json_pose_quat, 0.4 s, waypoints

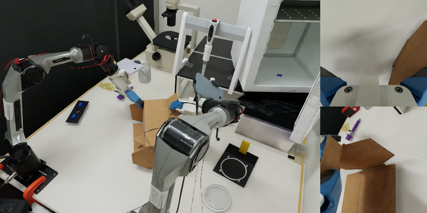R 411 -130 167, 35 78 -52, 44 -63 -64, 2. L 444 77 77, 28 -39 -88, -37 -89 27, 0. Camera -208 -416 820, 63 35 -69, 48 -88 -1
{"right": {"position": [0.411, -0.130, 0.167], "rotation": [0.412, -0.863, -0.130, -0.262], "gripper": 0.002}, "left": {"position": [0.444, 0.077, 0.077], "rotation": [0.172, 0.956, -0.162, 0.175], "gripper": 0.000}}

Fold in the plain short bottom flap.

{"right": {"rotation": [0.408, -0.866, -0.132, -0.257], "gripper": 0.000}, "left": {"position": [0.417, 0.063, 0.077], "rotation": [0.172, 0.956, -0.161, 0.175]}}
